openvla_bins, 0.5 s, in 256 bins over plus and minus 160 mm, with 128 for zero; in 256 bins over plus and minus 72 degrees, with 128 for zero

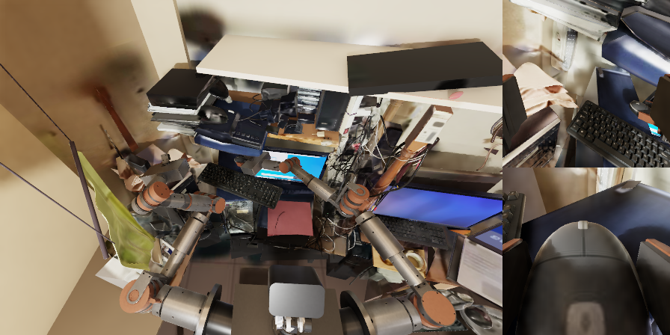R -48 -38 1166, -71 -13 70, 61 -62 50, 56. L -304 -34 863, 4 -50 87, 96 -22 -17, 72. Camera 1183, -2 -64 -77

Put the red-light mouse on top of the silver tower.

127 129 130 129 128 128 187 128 128 128 128 128 128 252
